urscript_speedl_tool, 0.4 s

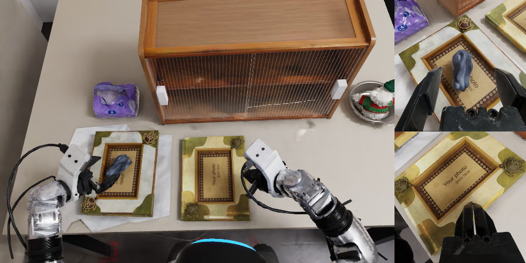R 70 787 276, -56 72 41, 60 2 80, 0. L -260 746 286, 52 58 63, 77 -1 -64, 64. Camera 860, -5 89 45, 100 6 0

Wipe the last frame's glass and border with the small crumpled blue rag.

speedl(in_tool([0.000, 0.000, 0.000, 0.00, 0.00, 0.00]), a=5) # right
rq_move(255) # right
speedl(in_tool([-0.001, 0.000, 0.000, 0.00, 0.00, 0.00]), a=5) # left
rq_move(50) # left
